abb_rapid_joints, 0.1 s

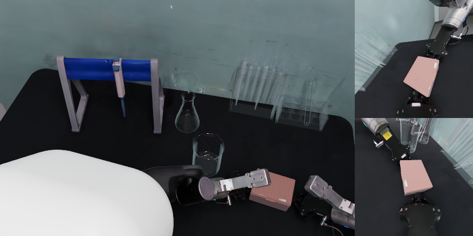R joints 40 55 -57 -51 31 -22 53, 494 -317 19, 38 69 -62, 92 -32 22, 0. L joints -51 2 82 -64 -33 30 7, 503 -177 17, 57 -54 -62, -82 -44 -36, 0. Camera -31 -109 983, 59 17 -79, 28 -96 0
T_ROB_R: MoveAbsJ [39.8,54.7,-57.2,-50.9,30.6,-22.2,53.4], vmax, fine, tool0;
T_ROB_R: g_MoveTo 0.0;
T_ROB_L: MoveAbsJ [-50.9,2.2,81.9,-64.0,-32.7,30.0,6.7], vmax, fine, tool0;
T_ROB_L: g_MoveTo 0.0;

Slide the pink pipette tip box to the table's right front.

T_ROB_R: MoveAbsJ [34.5,60.1,-55.9,-58.7,35.2,-19.4,48.0], vmax, fine, tool0;
T_ROB_L: MoveAbsJ [-50.8,3.6,81.8,-65.8,-32.8,29.5,6.4], vmax, fine, tool0;
